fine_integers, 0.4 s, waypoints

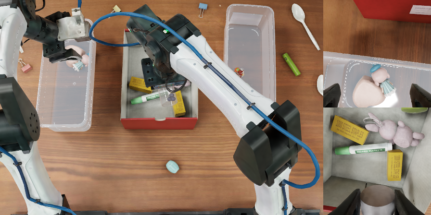R 335 -2 158, 9 3 -100, 17 -98 -1, 33. L 457 230 125, 16 -46 -87, -99 -12 -12, 71. Camera 26 10 906, 31 0 -95, -1 -100 0
33495,-185,15816,-31049,-2682,-1407,3259,45719,23029,12486,20863,-19047,6539,7097

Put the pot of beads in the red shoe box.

33028,1190,15039,-31046,-1962,-1965,0,46000,22713,12470,20369,-19105,7040,7176
